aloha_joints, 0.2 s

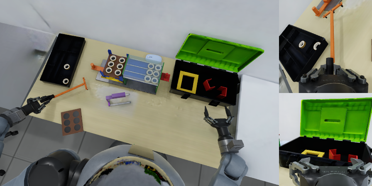R joints -93 76 59 117 18 -12 -35, 419 -331 117, 93 27 -26, 28 -96 0, 103. L joints 135 -45 -84 -96 -11 -21 35, 244 584 51, 71 -15 -69, -63 -57 -53, 20. Camera 124 8 948, 30 8 -95, 25 -97 0
[2.360, -0.790, -1.460, -1.681, -0.185, -0.372, 0.614, 0.19, -1.627, 1.329, 1.027, 2.038, 0.320, -0.207, -0.606, 1.00]

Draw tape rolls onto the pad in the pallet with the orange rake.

[2.345, -0.797, -1.431, -1.662, -0.183, -0.389, 0.599, 0.00, -1.627, 1.329, 1.027, 2.038, 0.320, -0.207, -0.606, 1.00]
